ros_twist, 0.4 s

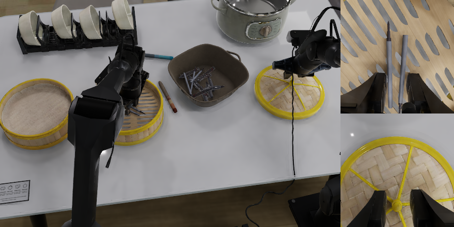R 431 -354 74, 44 -6 -90, -15 -99 -1, 24. L 422 142 45, 8 7 -99, 74 -67 1, 21. Camera -298 165 966, 59 -12 -80, -18 -98 1

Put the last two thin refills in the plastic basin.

right_twist: {linear: {x: 0.000, y: 0.000, z: 0.000}, angular: {x: 0.00, y: 0.00, z: 0.00}}
right_gripper: {position: 0.024}
left_twist: {linear: {x: 0.003, y: -0.003, z: 0.001}, angular: {x: 0.00, y: -0.01, z: 0.01}}
left_gripper: {position: 0.000}
